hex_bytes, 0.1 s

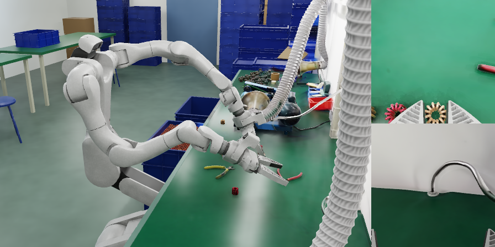R 370 671 1271, 91 42 -6, -8 2 -100, 119. L 375 764 1652, 50 87 -5, -10 -1 -100, 25. Base. Camera 805, 0 34 94, 100 0 0

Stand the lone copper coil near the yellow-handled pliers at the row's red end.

80080080080080080002E7EE7FD81C800800800D76800800800
